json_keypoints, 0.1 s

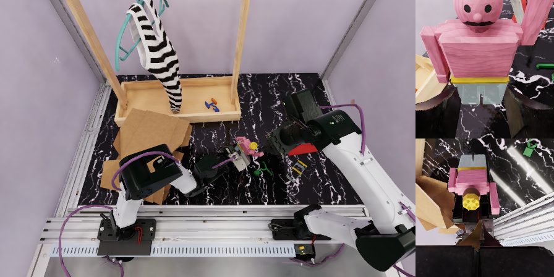R 218 -162 237, 38 22 -90, -72 -54 -44, 0. L 281 -107 98, 61 -79 -2, -71 -53 -46, 54. Camera -118 7 853, 51 2 -86, 0 -100 -2
{"right": {"points": [172.0, -188.7, 344.5, 225.2, -156.8, 241.3, 210.9, -167.6, 232.5]}, "left": {"points": [208.2, -12.1, 100.6, 255.1, -127.0, 80.8, 307.7, -87.4, 115.2]}}

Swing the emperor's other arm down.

{"right": {"points": [174.1, -187.5, 337.8, 227.1, -155.7, 234.5, 212.7, -166.5, 225.7]}, "left": {"points": [208.2, -12.1, 100.4, 269.4, -116.2, 90.1, 293.4, -98.2, 105.9]}}
